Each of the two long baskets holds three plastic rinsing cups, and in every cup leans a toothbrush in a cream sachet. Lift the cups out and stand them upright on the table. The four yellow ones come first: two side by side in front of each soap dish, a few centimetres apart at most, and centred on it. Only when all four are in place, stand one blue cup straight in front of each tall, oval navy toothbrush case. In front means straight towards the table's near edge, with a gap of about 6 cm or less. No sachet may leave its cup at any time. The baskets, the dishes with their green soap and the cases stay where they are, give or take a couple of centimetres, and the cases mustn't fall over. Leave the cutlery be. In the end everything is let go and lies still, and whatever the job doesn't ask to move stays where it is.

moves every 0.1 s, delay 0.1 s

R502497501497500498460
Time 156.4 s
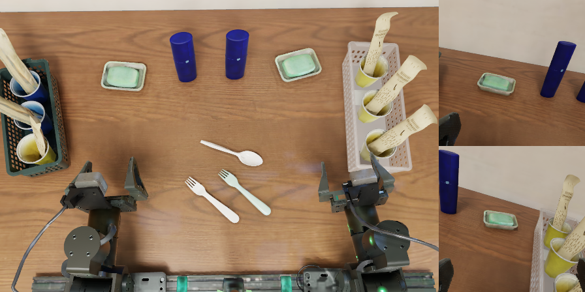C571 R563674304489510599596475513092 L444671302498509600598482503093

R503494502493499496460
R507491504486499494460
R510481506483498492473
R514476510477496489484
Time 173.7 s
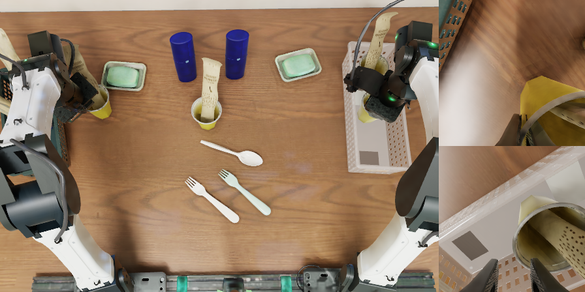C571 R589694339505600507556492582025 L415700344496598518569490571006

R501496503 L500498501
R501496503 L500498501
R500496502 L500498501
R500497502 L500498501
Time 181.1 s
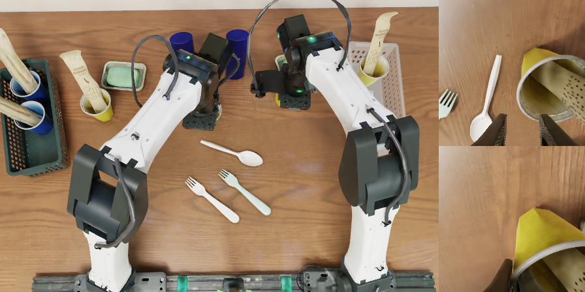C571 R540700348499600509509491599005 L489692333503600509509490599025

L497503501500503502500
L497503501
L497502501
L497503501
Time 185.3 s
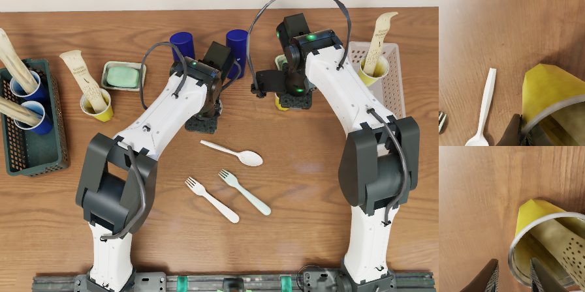C571 R540697348501600509509491599024 L489700335500600508512492599005

R528444509514529503500 L482436511508498493496
R534448508514536504500 L472435512509499492496
R537449509515540505500 L460444512508500493496
R537448510517543506500 L454454511507501495496
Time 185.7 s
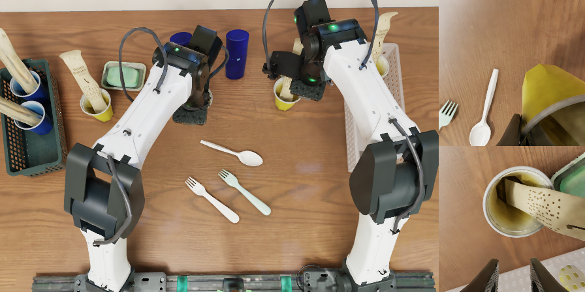C571 R548686351503598518534482592024 L482688336501600510509490599005

R537448509518543507500 L448471510504502496496
R537450508518544508500 L445483510503503497496
R538455509518544509500 L445494510503503497496
R539460509517544509500 L447503508501504498496
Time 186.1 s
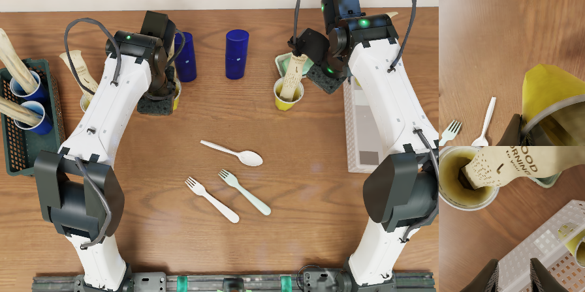C571 R558677353507596527569476568024 L464685339502600509507491599005

R539468511515545509500 L454511506502504497496
R539474513515545509500 L459517507502505497496
R539479516516545509500 L469520503500504498496
R540487516515545510500 L476520503500504498496
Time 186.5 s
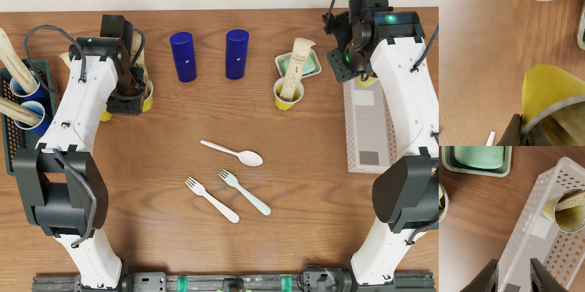C571 R569673357513593533592476531024 L448691341502599510507490599005

R541494515513545510500 L485519502500503497496
R541500515512545511500 L488518500499501496496
R541506514511545511500 L492513500500501496496
R541508513511545512500 L496510500500500496496
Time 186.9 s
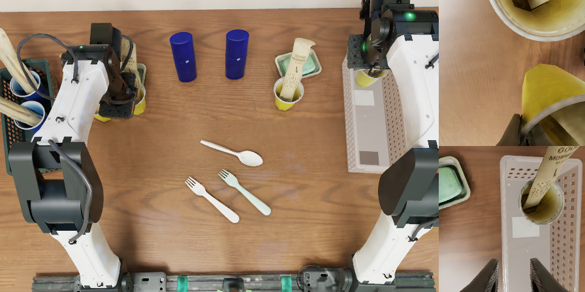C571 R581674361519591535598484487024 L443697342503599510509490599005

R541507513512545511500 L499507500500502500496
R541507513513544511500 L501505500500503503496
R541508512513543510500 L500503500500503503496
R540509511513543510500
